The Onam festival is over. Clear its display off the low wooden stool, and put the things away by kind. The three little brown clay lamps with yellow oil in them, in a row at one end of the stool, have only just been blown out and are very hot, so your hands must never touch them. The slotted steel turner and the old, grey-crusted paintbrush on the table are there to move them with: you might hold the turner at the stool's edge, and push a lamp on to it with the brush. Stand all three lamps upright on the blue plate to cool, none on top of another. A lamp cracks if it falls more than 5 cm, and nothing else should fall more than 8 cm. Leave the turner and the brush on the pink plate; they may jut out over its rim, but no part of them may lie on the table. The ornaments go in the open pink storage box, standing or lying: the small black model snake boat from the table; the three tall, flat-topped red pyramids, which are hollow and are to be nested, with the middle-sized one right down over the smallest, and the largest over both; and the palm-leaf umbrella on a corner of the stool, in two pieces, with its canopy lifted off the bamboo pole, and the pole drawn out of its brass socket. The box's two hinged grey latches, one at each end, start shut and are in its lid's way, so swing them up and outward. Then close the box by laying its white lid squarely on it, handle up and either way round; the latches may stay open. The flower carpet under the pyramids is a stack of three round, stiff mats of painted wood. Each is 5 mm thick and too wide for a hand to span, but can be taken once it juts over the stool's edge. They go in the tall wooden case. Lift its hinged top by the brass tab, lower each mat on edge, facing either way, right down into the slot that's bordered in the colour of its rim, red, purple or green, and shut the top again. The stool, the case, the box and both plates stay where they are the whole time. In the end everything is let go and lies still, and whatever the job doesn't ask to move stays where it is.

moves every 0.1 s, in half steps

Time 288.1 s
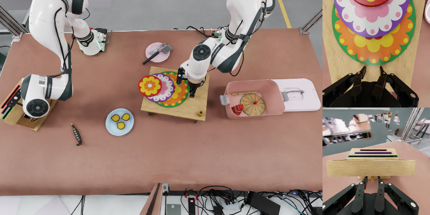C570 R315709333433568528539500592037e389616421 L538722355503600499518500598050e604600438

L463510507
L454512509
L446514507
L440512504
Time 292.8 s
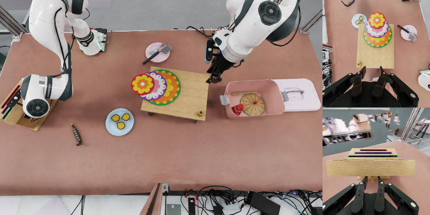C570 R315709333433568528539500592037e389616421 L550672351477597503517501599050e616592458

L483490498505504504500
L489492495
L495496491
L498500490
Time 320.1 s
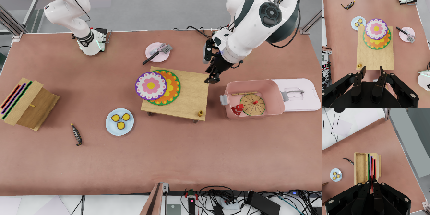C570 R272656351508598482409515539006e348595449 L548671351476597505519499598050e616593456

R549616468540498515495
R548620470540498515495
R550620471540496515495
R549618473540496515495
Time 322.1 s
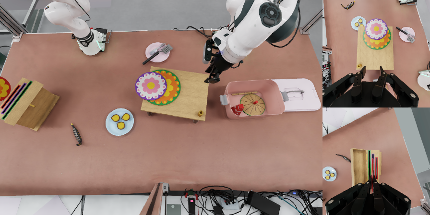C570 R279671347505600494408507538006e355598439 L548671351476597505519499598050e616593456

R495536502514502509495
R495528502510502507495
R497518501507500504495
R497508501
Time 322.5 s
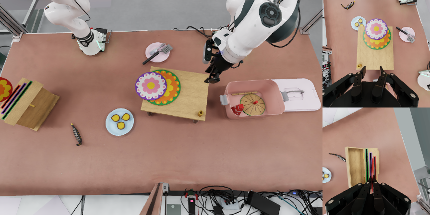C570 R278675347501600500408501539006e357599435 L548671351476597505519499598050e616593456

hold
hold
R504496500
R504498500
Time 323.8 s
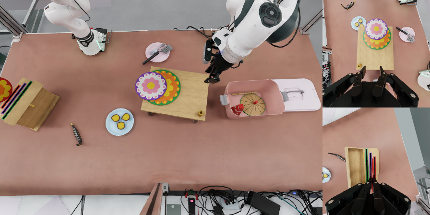C570 R278675346501600501408501538006e358600434 L548671351476597505519499598050e616593456

R497508505502500510495
R495508506502502510495
R493508510503502508495
R493508510501502507495
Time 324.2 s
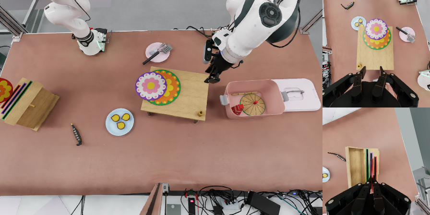C570 R279675346500600501407500537006e358600434 L548671351476597505519499598050e616593456

R490506511501504507495
R494506508500504504495
R500502504
hold
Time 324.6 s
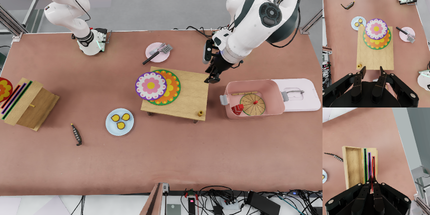C570 R278676347498600502408497539006e358599435 L548671351476597505519499598050e616593456

hold
hold
hold
hold
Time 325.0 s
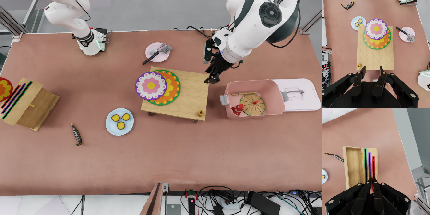C570 R278676347498600501408498539006e358599436 L548671351476597505519499598050e616593456

hold
R496504500
R496506500
R496510500
R496512500
R496516500
R496516500
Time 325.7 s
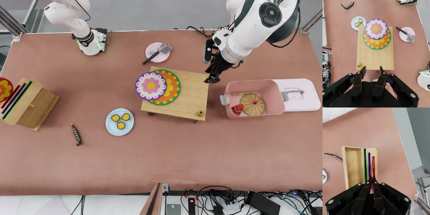C570 R278677347498600501408498539006e358599436 L548671351476597505519499598050e616593456

R496518498
R497518496
R499518497
R500518496
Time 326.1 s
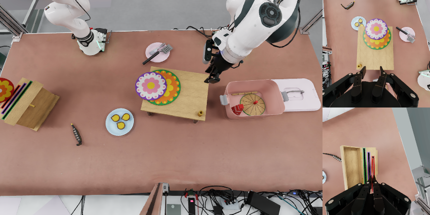C570 R278679348498600501408497540006e358599436 L548671351476597505519499598050e616593456

R500520496
R498520495
R498520495
R498520495
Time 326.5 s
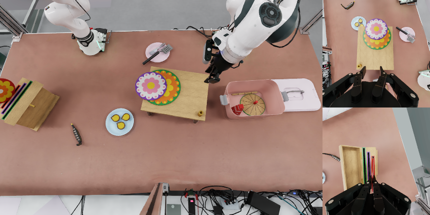C570 R278680348498600501408497540006e358599436 L548671351476597505519499598050e616593456

R498516495
R498514495
R499510493
R499508493
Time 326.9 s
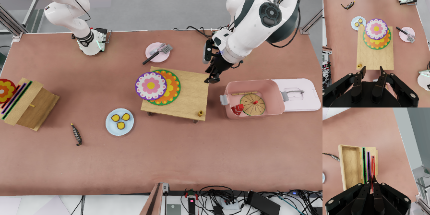C570 R278681348498600501408497539006e358599436 L548671351476597505519499598050e616593456

R499508493
R499508493
R498508495
R498508495
R498506495
R495506496
R495504496
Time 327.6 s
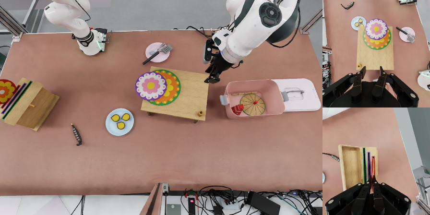C570 R278682348498600501408498539006e358599435 L548671351476597505519499598050e616593456

R495502497
R496498498
R496494498
R496492498
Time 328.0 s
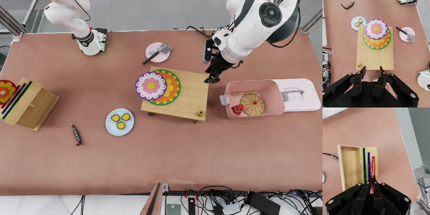C570 R278683347498600502408498539006e359600434 L548671351476597505519499598050e616593456

R496492498
R497492501
R497494501
R499496502
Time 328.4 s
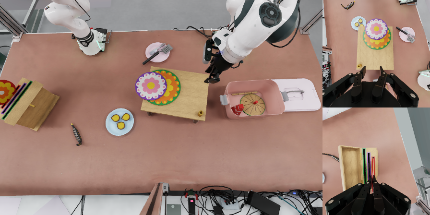C570 R278682347498600501408497539006e359600434 L548671351476597505519499598050e616593456

R498498504
R500498504
R500500504
R500500504
R500500504
R500500504
R500518504
R502538505
R502550505
R503560504
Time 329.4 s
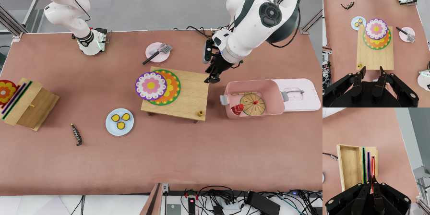C570 R278685348498600502408497539006e359600434 L548671351476597505519499598050e616593456

R501560498
R500556496
R501550494
R501548494
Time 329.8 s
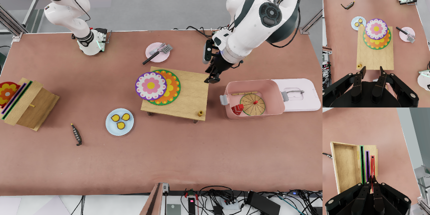C570 R278690348498600503408497539006e360601432 L548671351476597505519499598050e616593456

R501546494
R503546495
R503548495
R504548495
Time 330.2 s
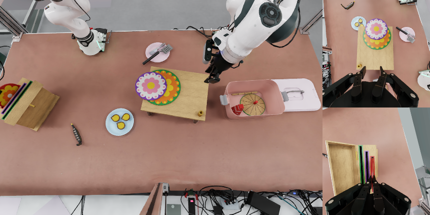C570 R277695348498600503408497539006e360602430 L548671351476597505519499598050e616593456

R504548495
R504546497
R504542497
R505538498
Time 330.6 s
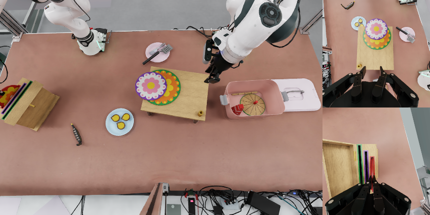C570 R277699348498600503408497539006e361603429 L548671351476597505519499598050e616593456

R506536496
R506536496
R506534496
R505528498
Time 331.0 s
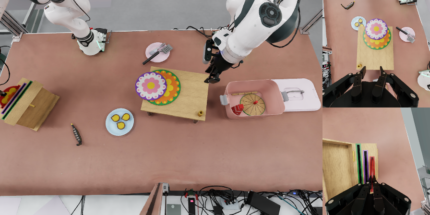C570 R277702348497600503408497539006e361603428 L548671351476597505519499598050e616593456

R505522498
R506518496
R505518498
R505518498
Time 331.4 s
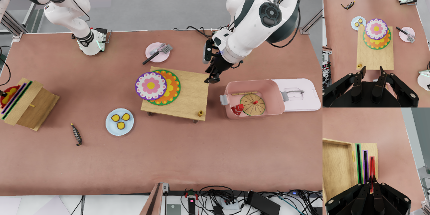C570 R277703348497600503408497539006e361604428 L548671351476597505519499598050e616593456

R505516498
R504510495
R504502495
R504496497
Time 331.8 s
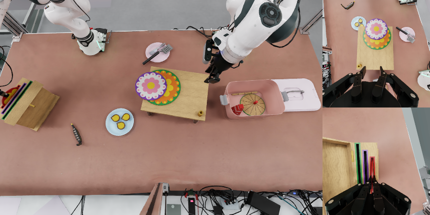C570 R277705348497600502408497539006e361604427 L548671351476597505519499598050e616593456

R504494497
R504494497
R504494497
R503494499
R503494499
R503494499
R503496499
R503496499
R503496499
R503496499
R503496499
R503496499
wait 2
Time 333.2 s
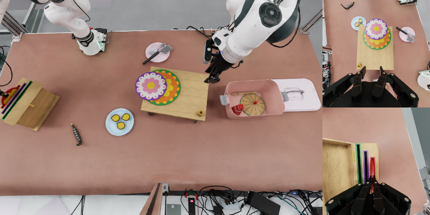C570 R277704347498600501408497539006e361603428 L548671351476597505519499598050e616593456

hold
hold
R502500501500498500514
R502500501500498500513
R502500501500498500513
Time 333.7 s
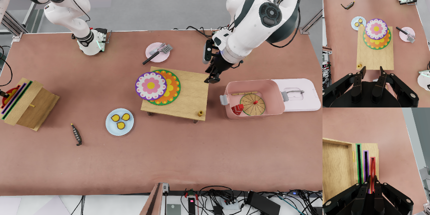C570 R278704347498600501408498539017e360603428 L548671351476597505519499598050e616593456

hold
R499502502
R498504504
R498504504
R498504504
R498504504
R498504504
R498504504
R498504504
R498504504
R498504504
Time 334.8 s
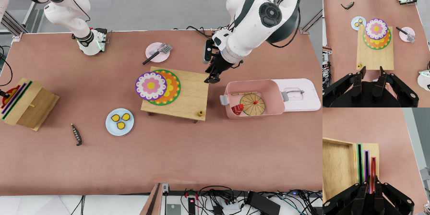C570 R278704347498600501408498538019e360603428 L548671351476597505519499598050e616593456

R496502503
hold
hold
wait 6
R496454500502500501521
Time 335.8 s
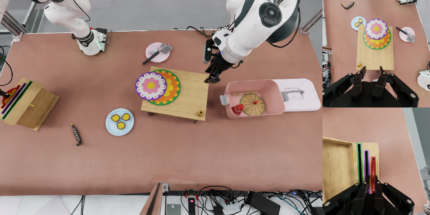C570 R278704348498600501408498538019e360603429 L548671351476597505519499598050e616593456

R496406498502500501521
R524380501498500495521
R558370504496502485509
R592396512494502475500
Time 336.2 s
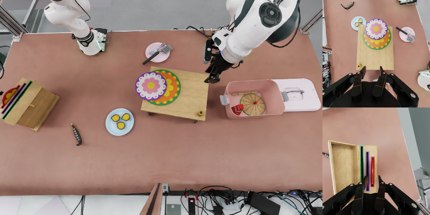C570 R279691348497600502407496536040e360601433 L548671351476597505519499598050e616593456

R609426518493502470500
R616450521492502465500
R595470520493502470500
R600480522493500470500e413474611
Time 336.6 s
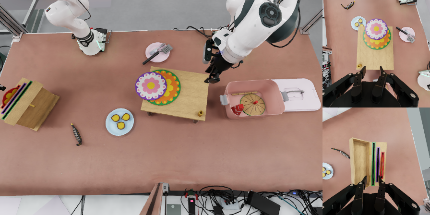C570 R291684349507600500407507535041e355596445 L548671351476597505519499598050e616593456

R605480522493500468500
R616474521492500465500
R596466518492502471500e412494604
R594464521492502471500e414500603
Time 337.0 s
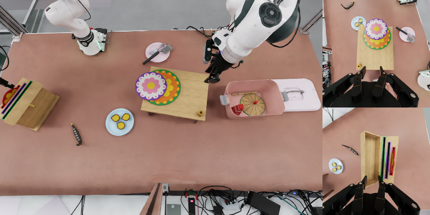C570 R302683351517598498408517534041e346594456 L548671351476597505519499598050e616593456

R602468523493500470500
R617472526492500465500
R595476524494500471500
R597476525495500473500
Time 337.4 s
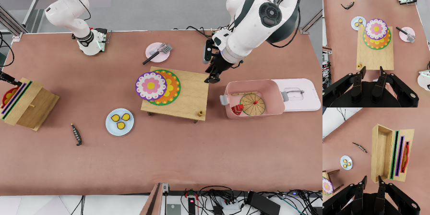C570 R315681353529596495410529532041e339594465 L548671351476597505519499598050e616593456

R599476526495500473500
R609476527494500471500
R591476524494502475500
R592476525493502472500
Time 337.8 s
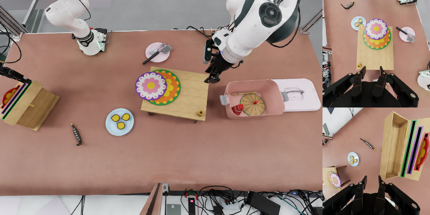C570 R327680355538592495412537530041e334595471 L548671351476597505519499598050e616593456

R596476522493504470500
R609478522492504467500
R592478516492506471500
R597478516492506471500
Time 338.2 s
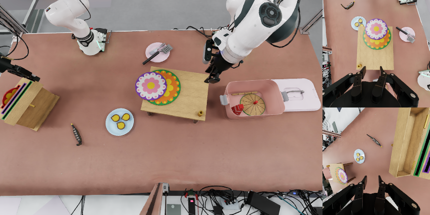C570 R338680358546588494416546527041e330597477 L548671351476597505519499598050e616593456

R601476516491506469500
R613476519491504464500
R591476518493506470500e480514546
R593474519493506470500e480516546
